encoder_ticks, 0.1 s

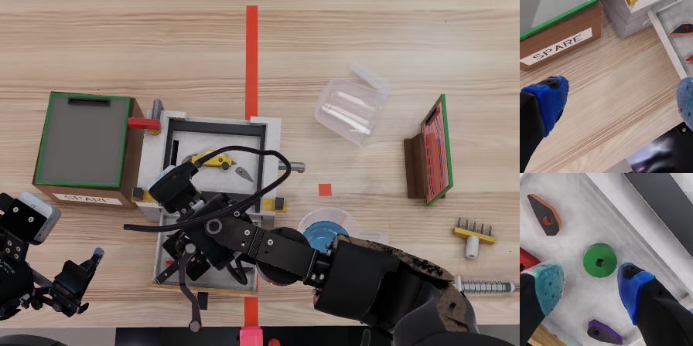R joints 27 6 -71 90 24 -29 -82, 198 60 91, 15 15 -98, 66 -75 -1, 34. L joints 25 -107 43 123 -72 6 -19, 182 213 177, 53 -39 -75, -53 -84 6, 69. Camera 44 -13 896, 29 0 -96, -1 -100 0
2360,2113,1246,3073,2326,1716,1114,34,2328,828,2542,3443,1225,2117,1829,69

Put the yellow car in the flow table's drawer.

2376,2132,1247,3131,2315,1696,1060,34,2336,894,2364,3462,1283,2100,2063,57
